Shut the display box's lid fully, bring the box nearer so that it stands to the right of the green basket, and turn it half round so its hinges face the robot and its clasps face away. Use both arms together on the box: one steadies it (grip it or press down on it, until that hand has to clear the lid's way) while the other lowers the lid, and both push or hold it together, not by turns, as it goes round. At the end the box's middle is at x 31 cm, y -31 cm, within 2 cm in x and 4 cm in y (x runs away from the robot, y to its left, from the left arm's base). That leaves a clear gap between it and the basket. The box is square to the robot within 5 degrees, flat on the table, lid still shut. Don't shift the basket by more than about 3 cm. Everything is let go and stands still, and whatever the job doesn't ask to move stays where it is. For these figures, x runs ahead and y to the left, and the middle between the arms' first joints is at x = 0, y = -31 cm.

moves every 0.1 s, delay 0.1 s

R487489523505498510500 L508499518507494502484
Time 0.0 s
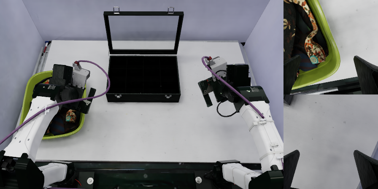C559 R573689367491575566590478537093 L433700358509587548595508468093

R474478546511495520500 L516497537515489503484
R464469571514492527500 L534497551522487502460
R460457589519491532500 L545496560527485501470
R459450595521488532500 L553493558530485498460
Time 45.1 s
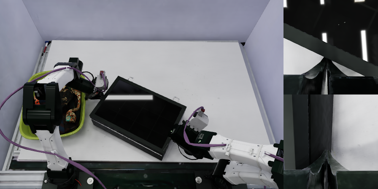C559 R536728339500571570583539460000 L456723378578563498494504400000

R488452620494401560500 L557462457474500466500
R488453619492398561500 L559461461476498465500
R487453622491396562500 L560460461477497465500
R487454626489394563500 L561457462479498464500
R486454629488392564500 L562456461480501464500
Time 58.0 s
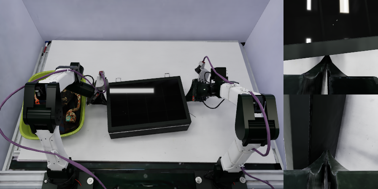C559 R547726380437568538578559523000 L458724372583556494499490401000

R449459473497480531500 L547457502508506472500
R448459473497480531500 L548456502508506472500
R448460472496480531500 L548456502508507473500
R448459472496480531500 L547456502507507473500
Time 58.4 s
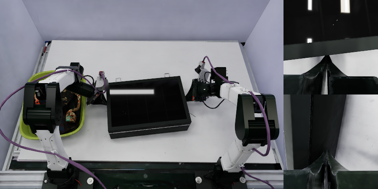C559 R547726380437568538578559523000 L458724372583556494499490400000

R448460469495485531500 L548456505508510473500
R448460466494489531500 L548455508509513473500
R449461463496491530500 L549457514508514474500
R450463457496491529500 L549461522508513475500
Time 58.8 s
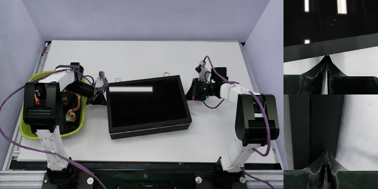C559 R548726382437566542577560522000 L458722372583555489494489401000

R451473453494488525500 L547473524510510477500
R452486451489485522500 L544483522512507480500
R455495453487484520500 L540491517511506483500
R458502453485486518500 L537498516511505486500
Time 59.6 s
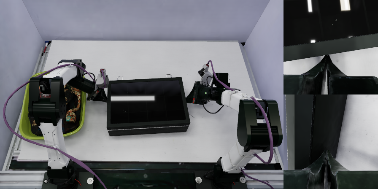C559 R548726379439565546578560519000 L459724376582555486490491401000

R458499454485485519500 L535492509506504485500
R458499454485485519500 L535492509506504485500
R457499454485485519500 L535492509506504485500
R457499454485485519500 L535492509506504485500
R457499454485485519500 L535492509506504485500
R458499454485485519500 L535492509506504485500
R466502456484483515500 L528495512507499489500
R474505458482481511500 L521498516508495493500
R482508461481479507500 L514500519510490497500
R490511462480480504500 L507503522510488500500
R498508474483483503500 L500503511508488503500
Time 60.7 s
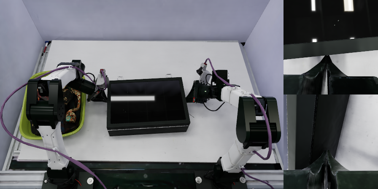C559 R548726379437567539577559523000 L459724376583556493497492400000

R506505487485486501500 L494502500505489505500
R509492485486490504500 L491491492502496503500
R512482480488494505500 L488479489500501500500
R518475467486497505526 L480468496501502500525
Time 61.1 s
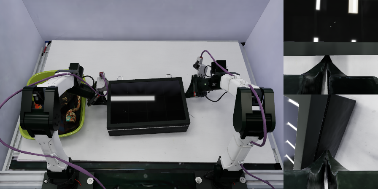C559 R548722384432567529573561532000 L459722371583556499504491400000

R523470462484498504526 L474459499501502500525
R524461466487498502540 L468451507505501501540
R524455470489498502540 L468448509506500502540
R521460477492499501540 L472456515508500503540
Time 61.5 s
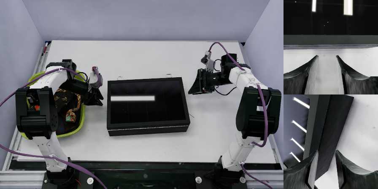C559 R555713384431567527572563529039 L454711370584554497503489401040

R518467484494501500540 L475464520510498503540
R511483481493500500528 L480478519509499503528
R505495476491500501518 L484490515507499503518
R502503473490499501500 L488497512506500504500
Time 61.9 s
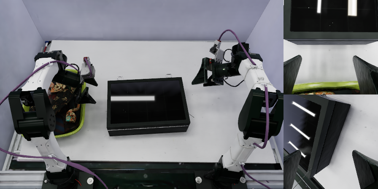C559 R560702387431566531573561531090 L450700372584554500504494400091

R501504473489499501500 L489500512506500504500
R501504474490499501500 L489500513506499504500
R502504475491500501500 L489500514506499504500
R502504478491500501500 L489501513506499504500
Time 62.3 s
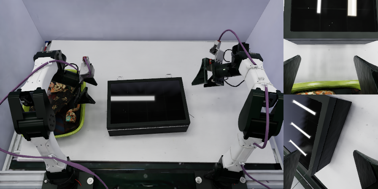C559 R560702385431566529573562530091 L449699372584554501505494400093

R501504480492500501500 L491503511505500503500
R499505483493500501500 L493505507503500503500
R497506488494500501500 L496506504501501503500
R498504493496500501500 L497506502
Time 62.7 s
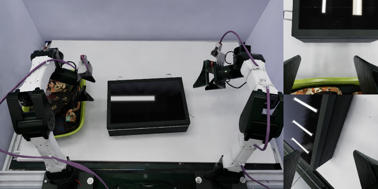C559 R561702381431567526572563527091 L447698375584555504505499400093

R499501498 L498506501
L499505500
L500503499
R500500502
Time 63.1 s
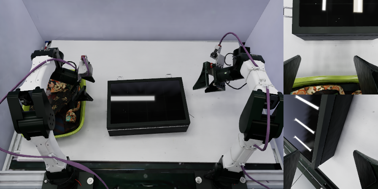C559 R560702380431568524572565526091 L447700375583556503505499400093

R500500502
R500500502
R500500502
R500500502
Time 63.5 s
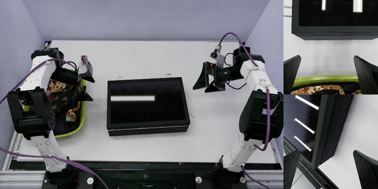C559 R560702380431568524572565526091 L447700375582556503505499400093

R500500502
hold
hold
hold
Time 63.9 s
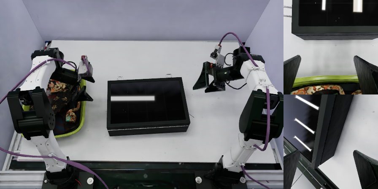C559 R560702380431568524572565526091 L447700375582556503505499400093

R500500502
hold
hold
hold
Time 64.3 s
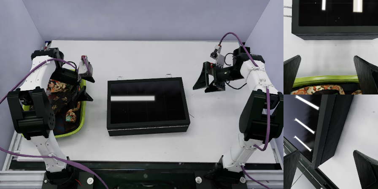C559 R560702380430568524572565526091 L447700375582556503505499400093

done
